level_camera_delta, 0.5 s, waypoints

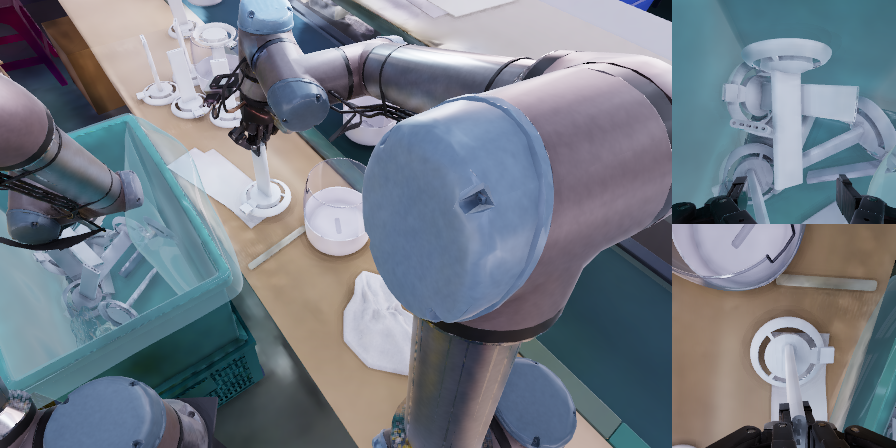R -143 559 624, -18 97 18, -69 1 -72, 11. L -618 820 567, -20 98 7, 64 8 76, 73. Camera 749, 3 79 61, 100 -4 0

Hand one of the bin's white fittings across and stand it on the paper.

R499527501499500501489 L475590514501498500499
